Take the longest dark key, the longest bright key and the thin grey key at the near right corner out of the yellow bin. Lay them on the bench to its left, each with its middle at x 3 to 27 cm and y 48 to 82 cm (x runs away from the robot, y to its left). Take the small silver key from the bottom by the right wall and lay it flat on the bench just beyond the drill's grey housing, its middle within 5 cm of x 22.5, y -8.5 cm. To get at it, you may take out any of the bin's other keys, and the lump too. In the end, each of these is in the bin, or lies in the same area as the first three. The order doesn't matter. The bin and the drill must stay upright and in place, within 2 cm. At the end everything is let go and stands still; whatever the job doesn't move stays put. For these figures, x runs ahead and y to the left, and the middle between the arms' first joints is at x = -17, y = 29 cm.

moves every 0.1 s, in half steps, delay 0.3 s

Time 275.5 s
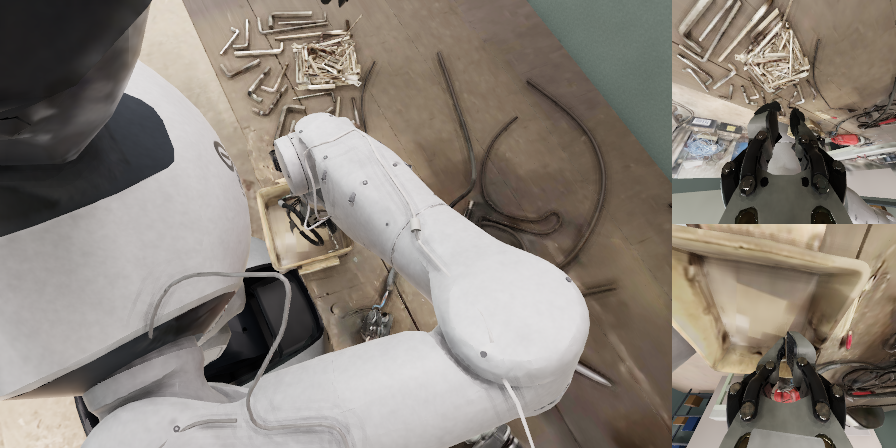C571 R500687315495600502590504543002e539588254 L504649406500598479590491458012e444555395

R500496500
R500496500
R500496500
hold
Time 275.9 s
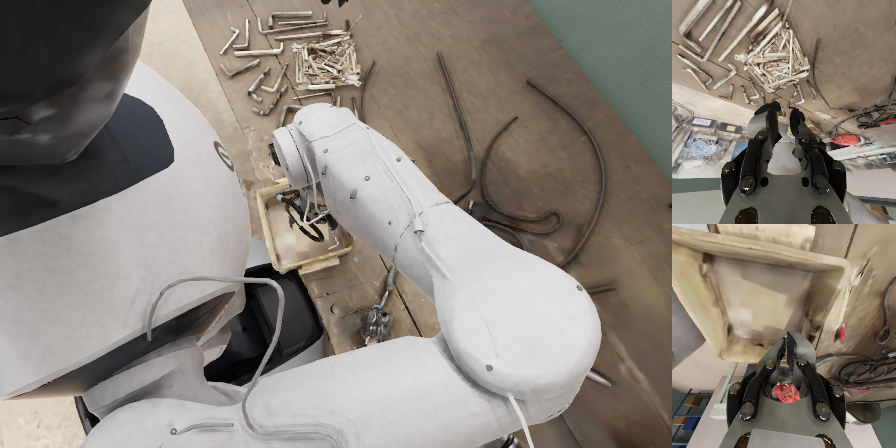C571 R500683315495600502590503543002e539586252 L504649406500598479590491458012e444555395

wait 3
R504472500
R509446499
R534448490
R554466474
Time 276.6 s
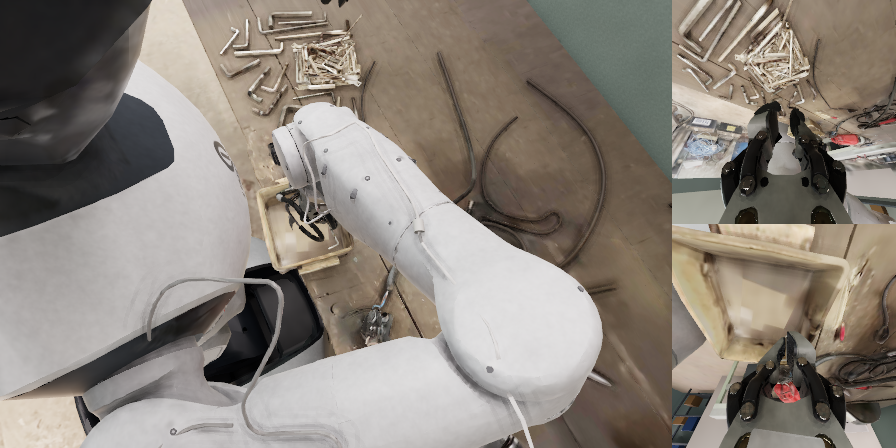C571 R500681315495600501590504543002e539584250 L504649406500598479590491458012e444555395

R556478469
R557488467500504500499
R563496463e501482444
R567500458e499482444
